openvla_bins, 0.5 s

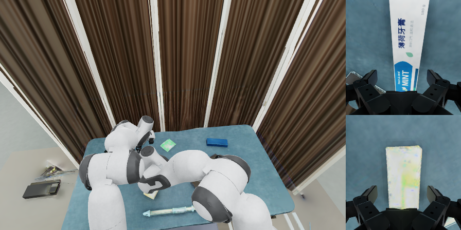R -121 407 1092, 1 71 71, 90 31 -32, 84. L -259 243 1244, -35 66 66, 29 75 -60, 85. Camera 1138, -1 -71 -71

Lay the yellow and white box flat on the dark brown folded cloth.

128 128 128 128 128 128 254 128 128 128 128 128 128 255
